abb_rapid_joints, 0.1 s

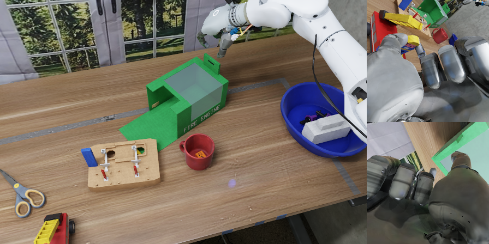R joints 8 -38 -44 -55 -50 39 34, 747 -242 221, 22 -24 -95, -90 -42 -10, 40, tips -60 -137 234, -56 -187 236, -23 -142 136, -2 -144 133, 17 -151 126. L joints 136 72 -33 -103 142 43 44, 309 306 120, 97 -24 -8, -23 -97 3, 15, tips -74 151 216, -76 177 219, -45 148 126, -24 150 123, -4 157 116. Camera 39 67 852, 59 -17 -79, -28 -96 0
T_ROB_R: MoveAbsJ [7.5,-37.6,-44.0,-55.2,-50.2,39.1,33.8], vmax, fine, tool0;
T_ROB_R: g_MoveTo 40.5;
T_ROB_R: Set_thumb [-59.8,-136.7,234.4];
T_ROB_R: Set_index [-55.9,-186.9,235.8];
T_ROB_R: Set_middle [-23.1,-142.5,136.3];
T_ROB_R: Set_ring [-2.1,-144.0,133.0];
T_ROB_R: Set_little [17.2,-150.7,125.6];
T_ROB_L: MoveAbsJ [136.2,72.0,-32.6,-102.6,142.2,42.5,44.4], vmax, fine, tool0;
T_ROB_L: g_MoveTo 15.2;
T_ROB_L: Set_thumb [-74.0,151.0,216.1];
T_ROB_L: Set_index [-75.7,176.6,218.7];
T_ROB_L: Set_middle [-45.0,148.2,125.8];
T_ROB_L: Set_ring [-23.9,150.2,123.3];
T_ROB_L: Set_little [-4.4,157.1,116.0];

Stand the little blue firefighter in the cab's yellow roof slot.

T_ROB_R: g_MoveTo 41.9;
T_ROB_R: Set_thumb [-59.5,-137.6,234.2];
T_ROB_R: Set_index [-55.8,-186.6,235.8];
T_ROB_R: Set_middle [-23.1,-142.5,136.2];
T_ROB_L: MoveAbsJ [135.6,73.1,-31.3,-101.4,141.0,43.4,45.3], vmax, fine, tool0;
T_ROB_L: g_MoveTo 0.0;
T_ROB_L: Set_thumb [-74.3,150.5,216.3];
T_ROB_L: Set_index [-75.7,176.7,218.7];
T_ROB_L: Set_ring [-23.9,150.3,123.1];
